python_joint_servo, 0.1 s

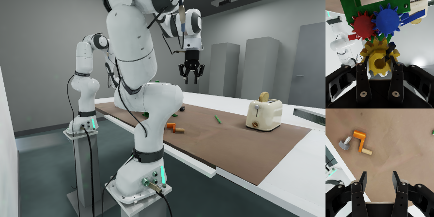R joints 36 -39 -16 -138 -12 100 -37, 343 -315 272, 0 -1 -100, 90 -43 0, 51. L joints 11 4 -1 -143 -76 80 -21, 407 241 190, -3 -100 1, 98 -3 21, 43. Camera -346 -914 327, 62 75 -22, 77 -64 0
right.servo_j([0.621, -0.679, -0.282, -2.408, -0.205, 1.749, -0.650])
right.gripper.move(0.051)
left.servo_j([0.195, 0.067, -0.011, -2.492, -1.323, 1.390, -0.359])
left.gripper.move(0.043)

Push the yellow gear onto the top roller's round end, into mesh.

left.servo_j([0.187, 0.053, -0.029, -2.500, -1.338, 1.410, -0.365])
left.gripper.move(0.003)
